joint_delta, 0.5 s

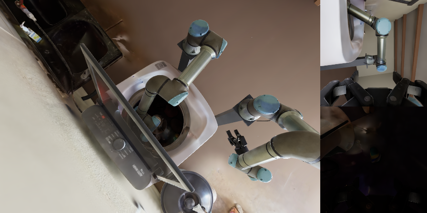R joints 103 -3 61 -136 -124 -229, 658 -170 205, -6 -58 -81, 92 -34 18, 87. L joints 115 -58 126 -65 -142 -80, 213 319 666, -21 -98 5, -11 7 99, 88. Camera 607 87 1806, -11 -14 -98, -79 61 0

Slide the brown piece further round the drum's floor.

R538480573252556632501
